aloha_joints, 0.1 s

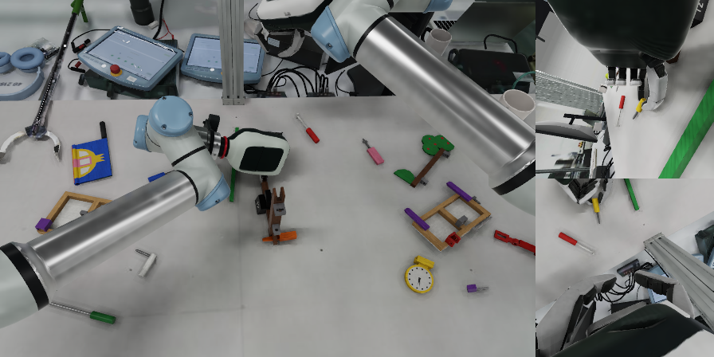R joints 66 -19 51 -188 -122 -128, 868 -88 267, 14 10 -99, 46 87 15, 24, tips 25 110 202, 29 146 205, 11 102 144, -14 105 142, -31 108 141. L joints -41 -164 -29 -19 128 -176, 778 -87 8, 74 -26 -61, -33 -94 1, 14, tips -28 103 208, -30 132 209, -15 98 148, 10 103 143, 26 109 141. Camera 189 -13 804, 52 -6 -85, -5 -100 4
[-0.720, -2.871, -0.503, -0.332, 2.226, -3.074, 0.14, -0.028, 0.103, 0.208, -0.030, 0.132, 0.209, -0.015, 0.098, 0.148, 0.010, 0.103, 0.143, 0.026, 0.109, 0.141, 1.158, -0.332, 0.882, -3.286, -2.130, -2.238, 0.26, 0.025, 0.110, 0.202, 0.029, 0.146, 0.205, 0.011, 0.102, 0.144, -0.014, 0.105, 0.142, -0.031, 0.108, 0.141]

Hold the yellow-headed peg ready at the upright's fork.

[-0.725, -2.863, -0.533, -0.311, 2.229, -3.076, 0.00, -0.028, 0.103, 0.208, -0.030, 0.133, 0.209, -0.015, 0.098, 0.148, 0.010, 0.103, 0.143, 0.026, 0.109, 0.140, 1.158, -0.332, 0.882, -3.286, -2.130, -2.238, 0.32, 0.025, 0.111, 0.202, 0.029, 0.146, 0.205, 0.011, 0.102, 0.144, -0.014, 0.105, 0.142, -0.031, 0.108, 0.141]
